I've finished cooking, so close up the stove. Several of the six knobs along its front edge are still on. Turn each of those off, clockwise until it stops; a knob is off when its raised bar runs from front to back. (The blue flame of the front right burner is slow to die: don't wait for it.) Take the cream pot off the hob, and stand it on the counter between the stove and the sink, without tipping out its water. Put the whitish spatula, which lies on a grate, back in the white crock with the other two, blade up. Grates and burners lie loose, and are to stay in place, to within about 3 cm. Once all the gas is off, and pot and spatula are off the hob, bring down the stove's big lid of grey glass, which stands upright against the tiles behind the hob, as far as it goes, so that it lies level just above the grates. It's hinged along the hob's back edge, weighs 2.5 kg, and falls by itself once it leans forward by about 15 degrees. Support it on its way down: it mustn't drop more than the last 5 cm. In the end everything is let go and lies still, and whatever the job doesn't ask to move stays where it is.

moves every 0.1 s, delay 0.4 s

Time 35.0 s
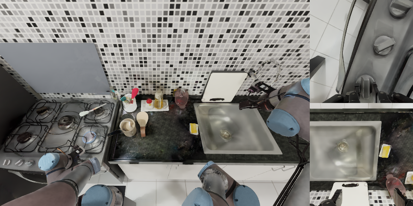C551 R619639360500589545400500500087 L381738318500597524458478588024

L499500500501568517500
L499500500501574519500
L499500500501577519500
L499500500500579520500
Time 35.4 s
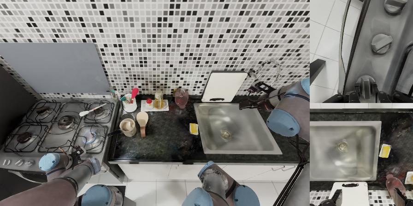C551 R619639360500589545400500500087 L381738318500597524476477594024

L499500500500579520500
L499499500500579520500
L500499500500580520500
L500499500500580520500
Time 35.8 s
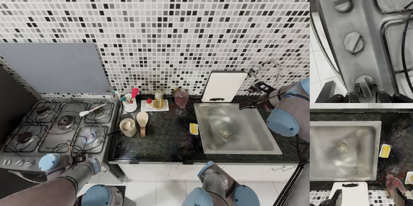C551 R619639360500589545400500500087 L381738318500597524540478589025

L500499501501580520500
L500499501501567516500
L500499501501554513500
L499499501501536509500
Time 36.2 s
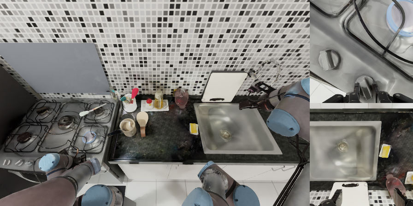C551 R619639360500589545400500500087 L381739318500597524589489544025

L499499501500521505500
L499499501500511503500
L499499501500505501500
hold
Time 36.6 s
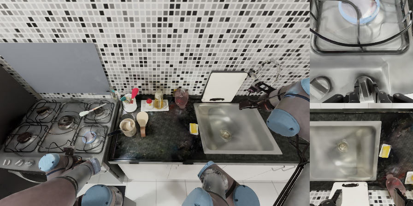C551 R619639360500589545400500500087 L381739318500597524600502491025

hold
hold
L499500500500502501500
L499500500500504501500
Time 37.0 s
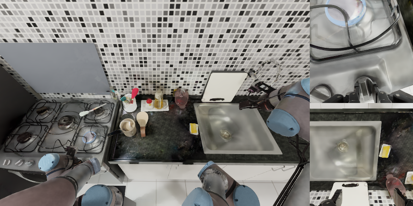C551 R619639360500589545400500500087 L381738318500597524598504482025

L500500500500505502500
L500500500500506502500
L500500500500506502500
L500500500500506501500
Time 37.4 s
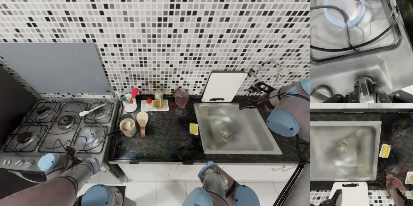C551 R619639360500589545400500500087 L381738318500597524598505480025

L501500500500506501500
L501500500500505501500
L500500500500505501500
L500500500500505501500
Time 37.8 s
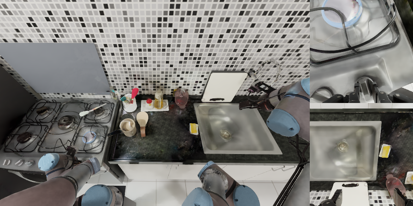C551 R619639360500589545400500500087 L381738318500597524597506475025

L500500500500505501500
L500500500500505501500
L500500499500505501500
L501500499500505501500
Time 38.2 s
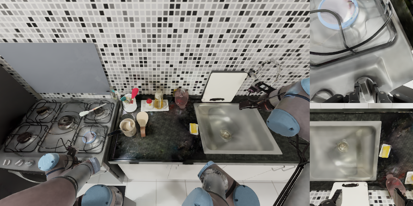C551 R619639360500589545400500500087 L381738318500597524595507471025

L501500499500504501500
L501501500500504501500
L501501500500504502500
L501501500500505502500
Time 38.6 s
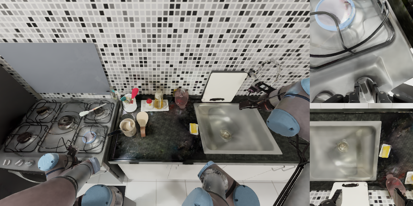C551 R619639360500589545400500500087 L381738318500597524594508466025

L501501500500505502500
L501501500500505501500
L501500499500505501500
L501500499500505501500
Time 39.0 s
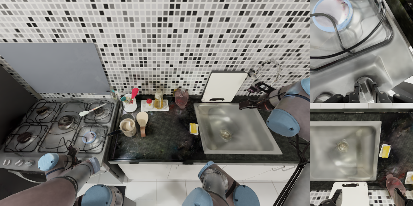C551 R619639360500589545400500500087 L381738318500597524593509464025

L500500500500500500500
L500500500500500500500
L499500500
hold
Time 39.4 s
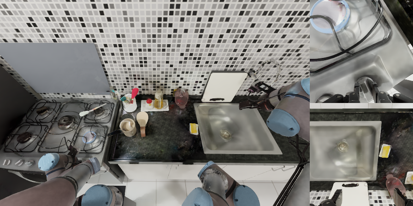C551 R619639360500589545400500500087 L381738318500597524591510459025

L500498499500494499500
L501495498500489497500
L501485496500487497500
L501475493500487497500
L501478494500490498500
L501483495500493498500
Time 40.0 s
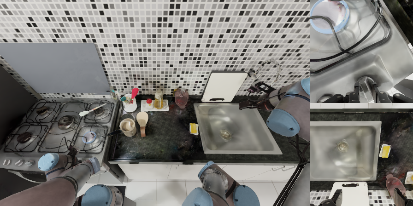C551 R619639360500589545400500500087 L381738318500597524591510461025

L500490497500496499500
L500495499
L500498500
L500499500
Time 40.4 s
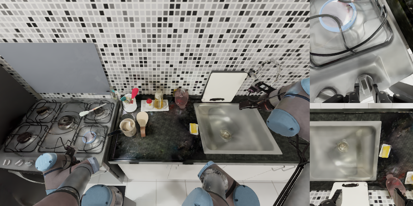C551 R619639360500589545400500500087 L381733317500597524595508470025

hold
hold
hold
L499500500500498500500
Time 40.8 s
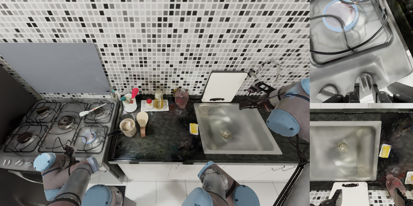C551 R619639360500589545400500500087 L381732317500597524596507471025

L497500500500494498500
L492499501500486497500
L487499502500478494500
L481498503500469492500
L476498503500462490500
L472499503500456489500
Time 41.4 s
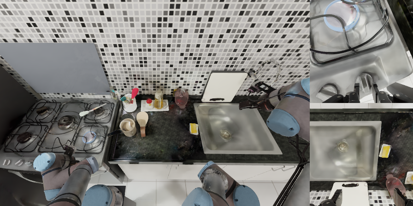C551 R619639360500589545400500500087 L381732317500597524596507474025

L469499502500452488500
L467500501500449487500
L465501500500449487500
L465502500500450487500
